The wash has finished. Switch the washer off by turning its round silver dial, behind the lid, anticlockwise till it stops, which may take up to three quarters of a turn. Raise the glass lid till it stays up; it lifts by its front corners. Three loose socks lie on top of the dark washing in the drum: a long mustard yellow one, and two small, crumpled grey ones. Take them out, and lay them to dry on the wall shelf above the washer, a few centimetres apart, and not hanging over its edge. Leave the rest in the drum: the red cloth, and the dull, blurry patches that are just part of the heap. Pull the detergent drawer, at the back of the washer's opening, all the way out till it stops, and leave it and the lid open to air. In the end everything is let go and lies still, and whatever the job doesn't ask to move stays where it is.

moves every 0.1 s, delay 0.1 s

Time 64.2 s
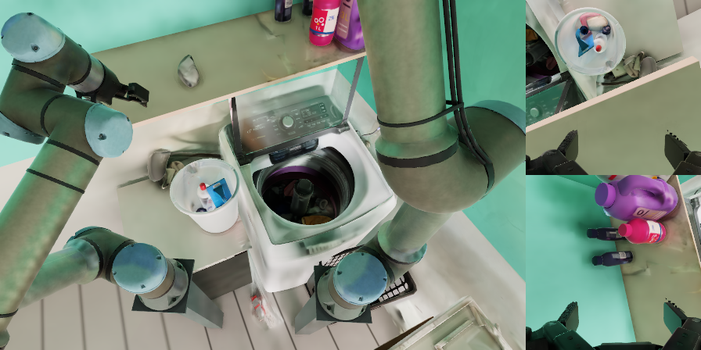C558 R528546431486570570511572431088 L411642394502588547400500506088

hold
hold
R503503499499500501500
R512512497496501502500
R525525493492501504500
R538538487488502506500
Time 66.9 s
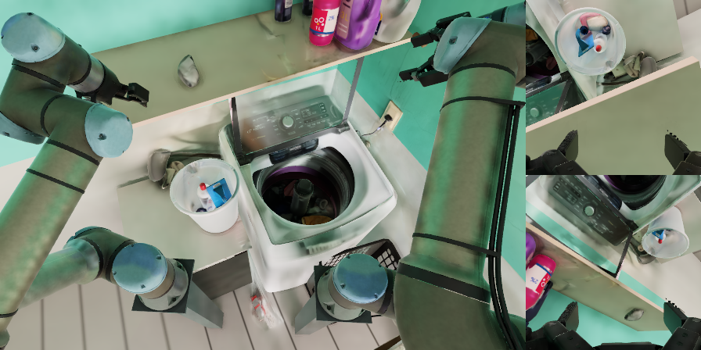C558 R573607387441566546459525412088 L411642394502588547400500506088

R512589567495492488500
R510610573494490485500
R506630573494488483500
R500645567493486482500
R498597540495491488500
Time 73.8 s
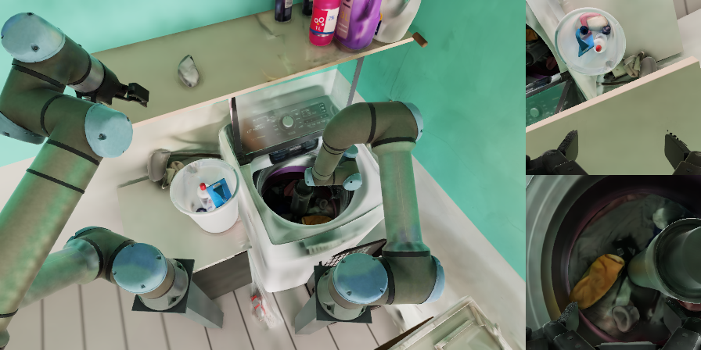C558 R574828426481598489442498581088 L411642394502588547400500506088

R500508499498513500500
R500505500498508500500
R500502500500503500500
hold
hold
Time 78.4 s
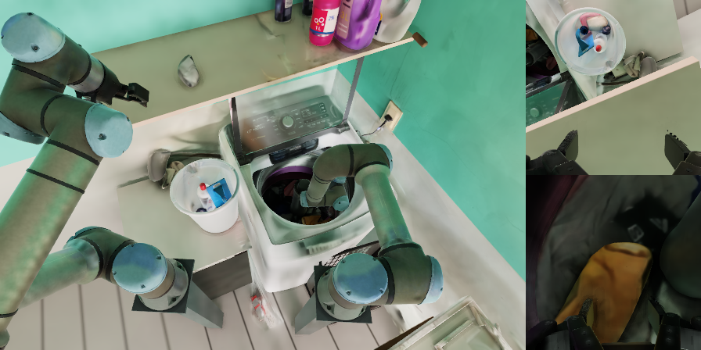C558 R572884419477594476456512589060 L411642394502588547400500506088

R500503499500501499500
R500503499
R500504498
R500504498
R500504498
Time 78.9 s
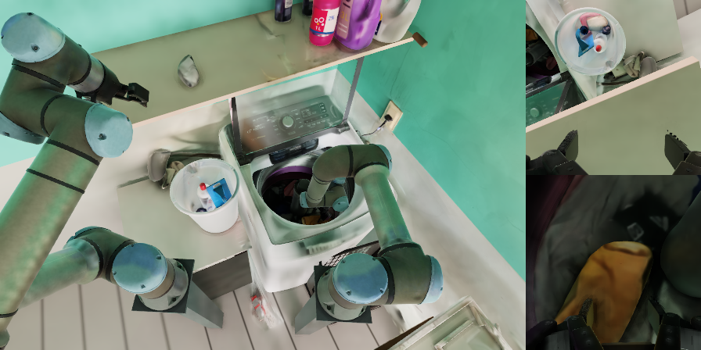C558 R572885419478595477457512589060 L411642394502588547400500506088

R500504497
R501505497
R500500500
R500500500
R500498499
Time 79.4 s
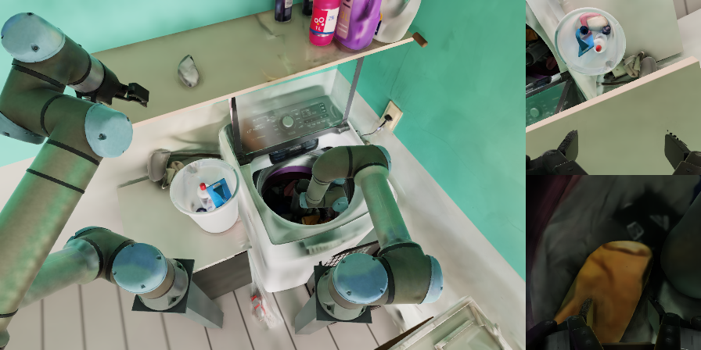C558 R572886419478595477457512589060 L411642394502588547400500506088

hold
hold
R500499500500500500460
R500499500500500500460
R500500500500500500460
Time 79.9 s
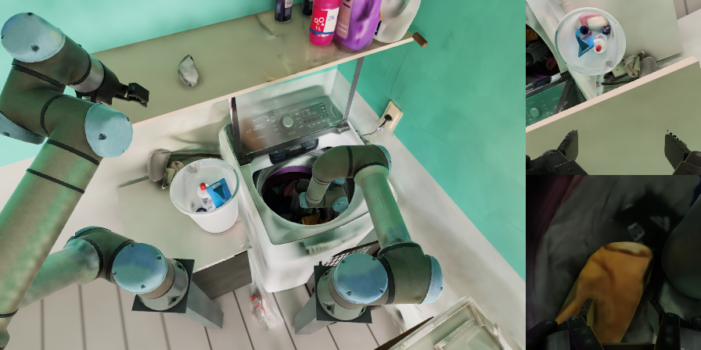C558 R572886419478595476457512589052 L411642394502588547400500506088

R500500501500500500460
R500500500500500500474
R500500500500500500481
R500500500500500500492
R500500500500500500492
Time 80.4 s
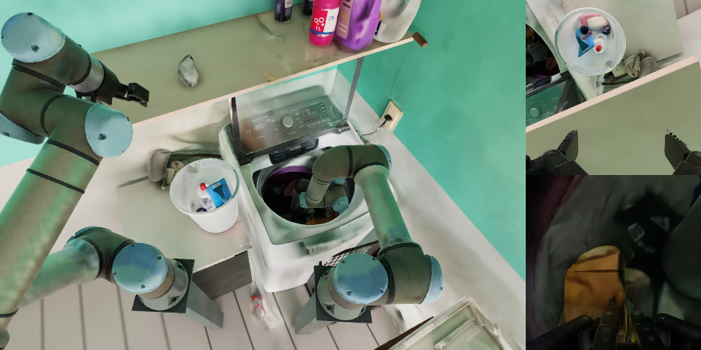C558 R572886419478595476457512589009 L411642394502588547400500506088

R500500500500500500492
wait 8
R501482506502500501492
R503440517506499503492
R505402524510498505492
R505407519509498504492
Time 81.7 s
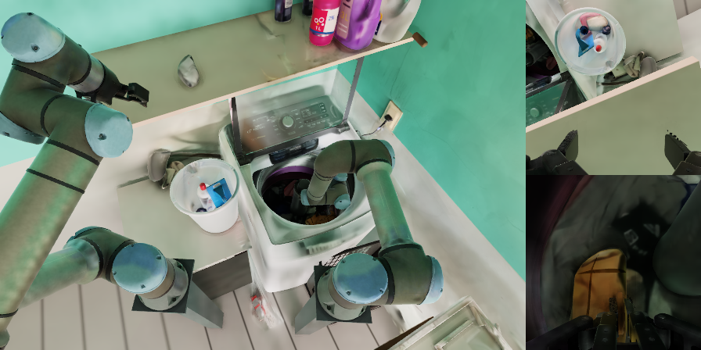C558 R572874422476595480456508589009 L411642394502588547400500506088

R503449509505499502492
R501486502
hold
hold
hold
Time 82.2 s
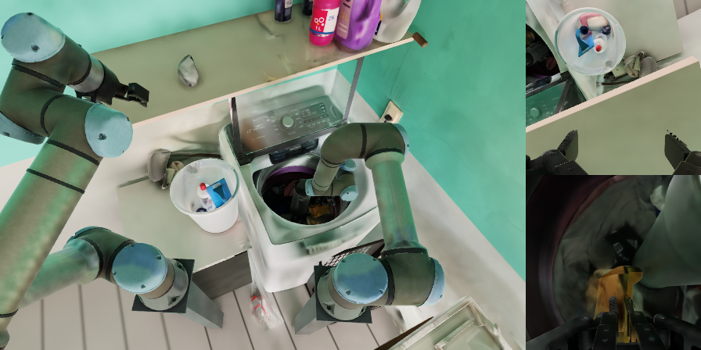C558 R574855426474595486455501589009 L411642394502588547400500506088

hold
R500493501
R500473505501500498492
R500444509502500496492
R500420511503500494492
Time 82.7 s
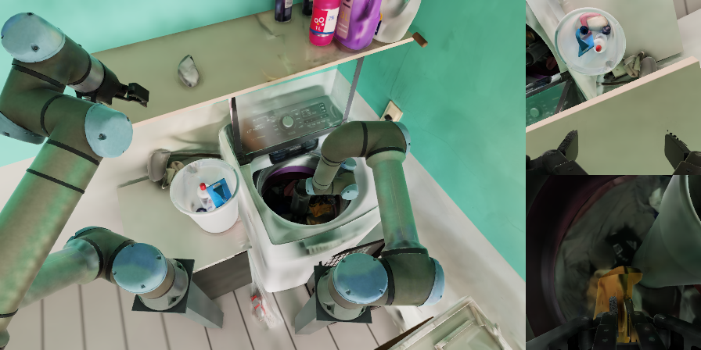C558 R574850426475596486455501589009 L411642394502588547400500506088

R499407507504500494492
R500406501504500493492
R500414494504500494492
R501431491503500495492
R500455492502500497492
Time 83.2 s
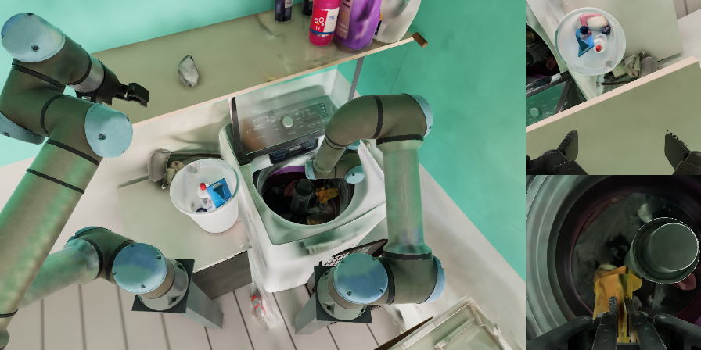C558 R574811427484598492455500589009 L411642394502588547400500506088

R500479496
R500494499
hold
hold
hold
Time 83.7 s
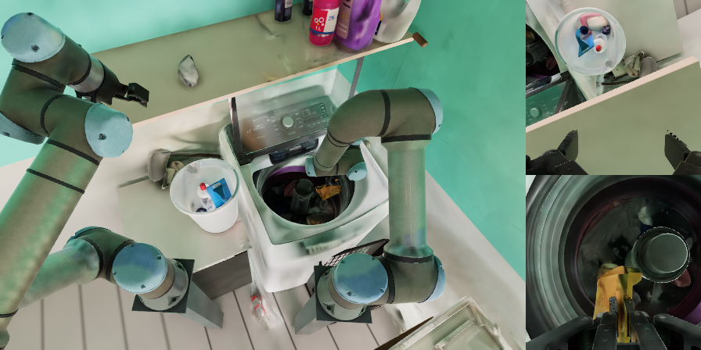C558 R574803426486599493455500589009 L411642394502588547400500506088

hold
R497495500500499499492
R490482499500497499492
R480464497501495499492
R471446493502492499492
R465434487503490498492
R461425479503488497492
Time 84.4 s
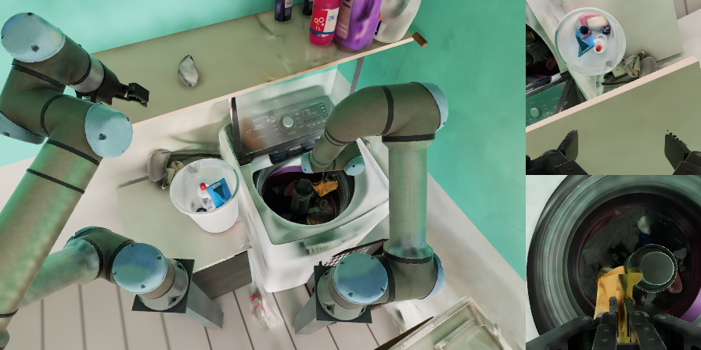C558 R567789424488599493449500586009 L411642394502588547400500506088

R460422471503487497492
R461423463503486497492
R465428456503486498492
R471436452504486498492
R478446451504487498492
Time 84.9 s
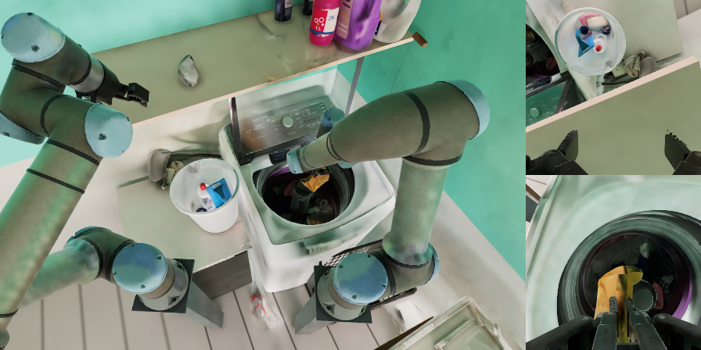C558 R549755409494600496432499573009 L411642394502588547400500506088

R484457454504488498492
R490467460503490498492
R494477469502493499492
R497487481501496499492
R498495492
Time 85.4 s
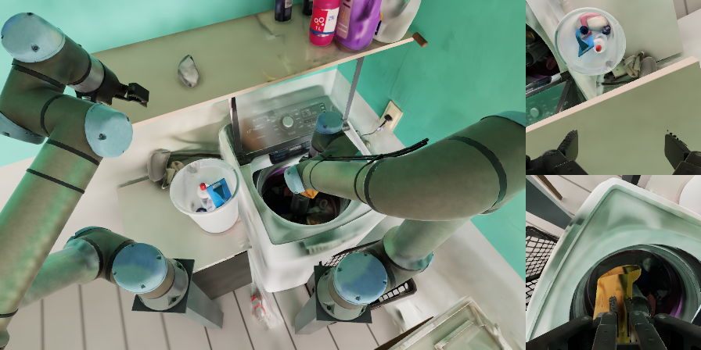C558 R543738391497600500421497562009 L411642394502588547400500506088

R499500498
hold
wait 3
R498497502500499500492
R492489509500497500492
R483476518501494499492
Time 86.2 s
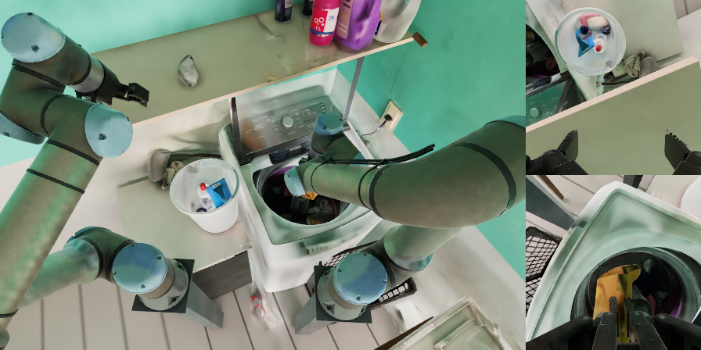C558 R542737390497600500420498560009 L411642394502588547400500506088

R473462527502491498492
R465448531503488498492
R459435533504486498492
R455422530504485498492
R454410525505484497492
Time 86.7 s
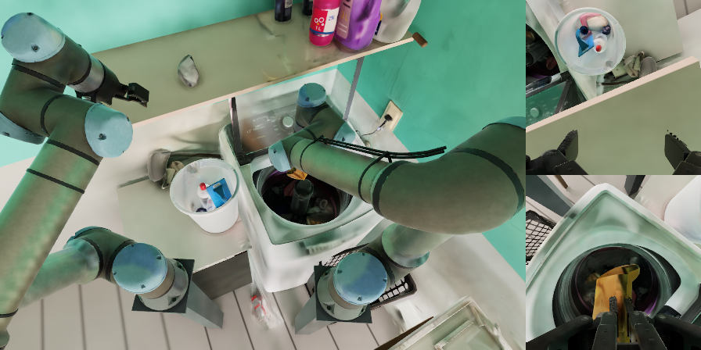C558 R529716403500600503412498547009 L411642394502588547400500506088

R455401518505482497492
R458394509505481497492
R463390500505481497492
R471390491505482497492
R479394484505483497492
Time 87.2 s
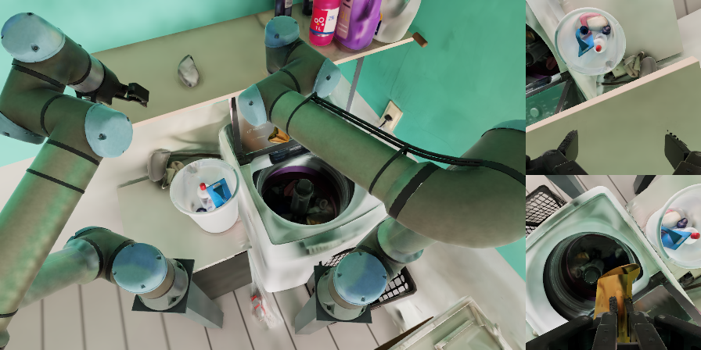C558 R512676409503599510403500523009 L411642394502588547400500506088

R488401478504484497492
R495410475504485497492
R501422475503487497492
R504437477503489498492
R505454482502492499492
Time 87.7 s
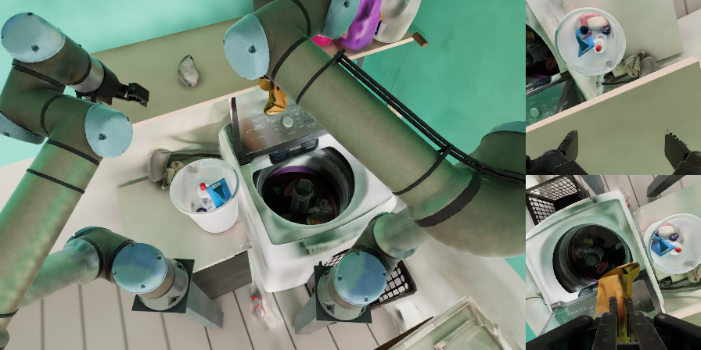C558 R506632399504598517400504498009 L411642394502588547400500506088

R504472488502495500492
R502487495
R500496498
hold
hold
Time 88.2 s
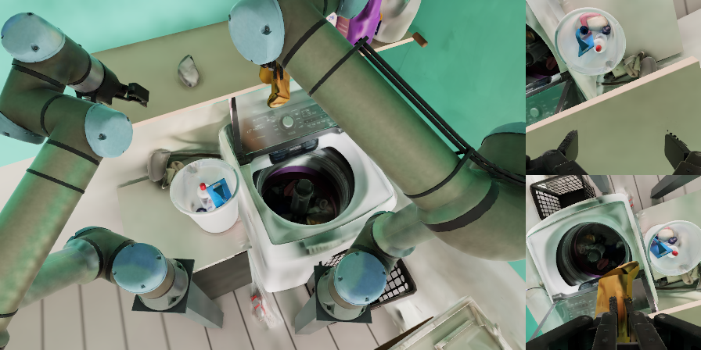C558 R507620394504598520401505491009 L411642394502588547400500506088

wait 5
R493500509500498499492
R475500533501493499492
R452503565503487498492
R436510589505483497492
R435519597505481496492
R445524588504483496492
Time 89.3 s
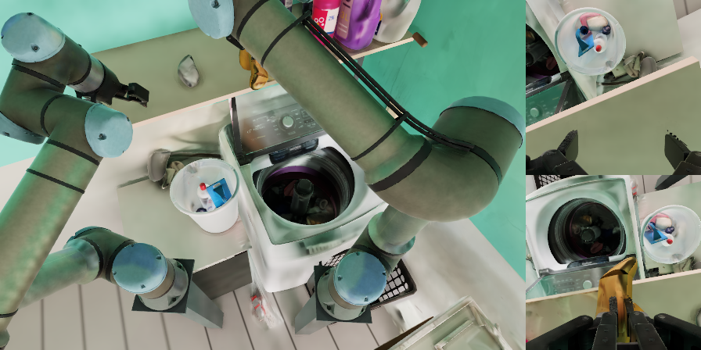C558 R490621418503597525404509475009 L411642394502588547400500506088

R464520562503488497492
R483511530501495498492
R496504508
R501502501
R500502501
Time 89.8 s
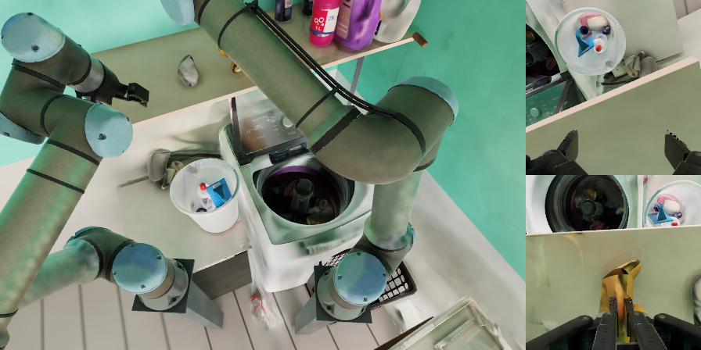C558 R479627438503596528408513463009 L411642394502588547400500506088

R500502501
hold
R489510515
R465531546
R444553573
R450554568
R474532537
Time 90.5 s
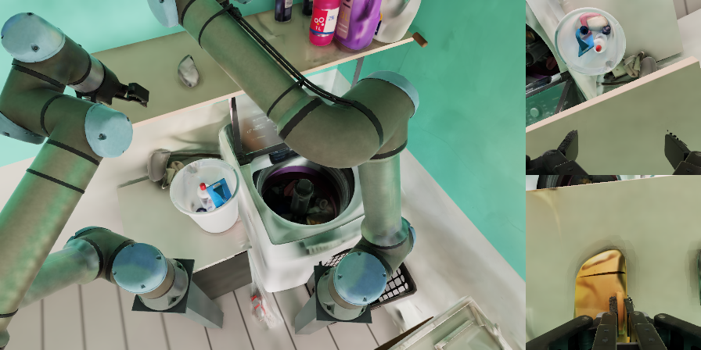C558 R469636452503596528408513463009 L411642394502588547400500506088

R493509510
hold
hold
hold
hold
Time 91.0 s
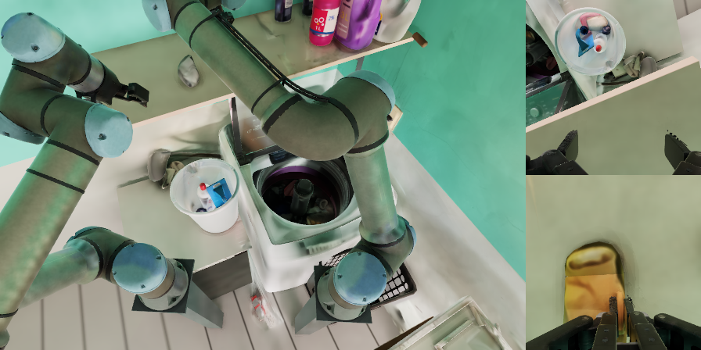C558 R462644461503596528408513463009 L411642394502588547400500506088

hold
R500501500
R500502499
R500503499
R500502498
R500500498
R500500497
